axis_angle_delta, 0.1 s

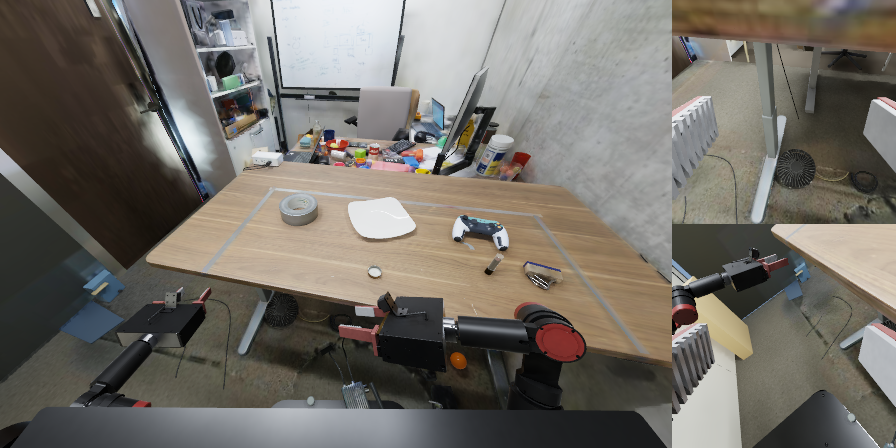R 301 -33 95, 26 89 -38, 75 -44 -50, 70. L 441 409 -40, 94 0 -35, 0 -100 -1, 70. Base. Camera 104 0 514, 75 1 -66, 1 -100 -1

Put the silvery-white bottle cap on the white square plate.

right position: 4.5 -1.3 -1.7; rotation: -0.83 -0.49 -0.26 8.6
left position: 0.0 0.0 0.0
base: 0.0 0.0 0.0
